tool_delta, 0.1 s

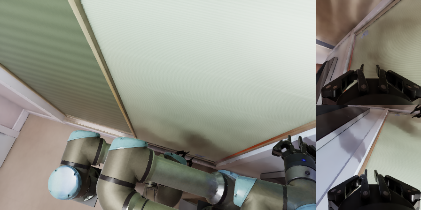R 455 665 144, 42 57 70, -90 35 26, 26. L 225 1434 201, 70 53 47, -56 0 83, 44. Camera 2010, 0 93 38, 100 0 0

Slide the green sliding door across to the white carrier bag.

done
